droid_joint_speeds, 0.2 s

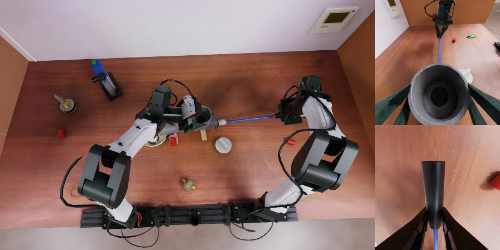R joints -22 110 79 -48 -4 64, 375 -387 75, 22 -1 -98, -97 -7 -22, 22. L joints -23 106 63 -1 54 39, 353 -43 153, 9 -91 -40, -100 -9 -2, 74. Camera 37 15 903, 35 0 -94, -4 -100 -1

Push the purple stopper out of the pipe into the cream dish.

[-0.12, 0.10, 0.13, -0.03, 0.01, -0.13, 0.88, 0.00, 0.00, 0.00, 0.00, 0.00, 0.00, 0.31]
